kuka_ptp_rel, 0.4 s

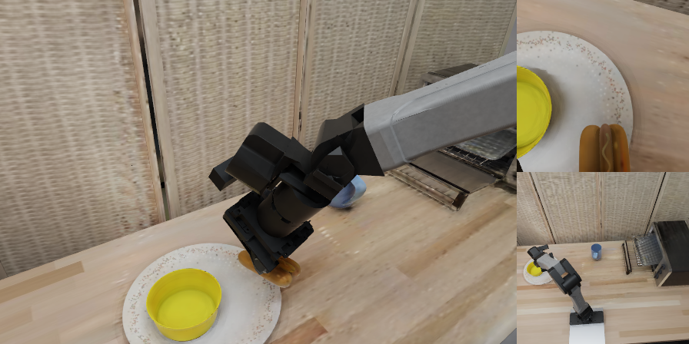R joints 42 100 70 -31 20 21, 317 228 94, 57 5 -82, 24 -97 10, 43. Camera -2 468 497, 71 -48 -52, -55 -84 2

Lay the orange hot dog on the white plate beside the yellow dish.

PTP_REL {A1 -0.07, A2 -0.30, A3 1.00, A4 0.78, A5 -0.27, A6 0.16}
GRIP(32.6)
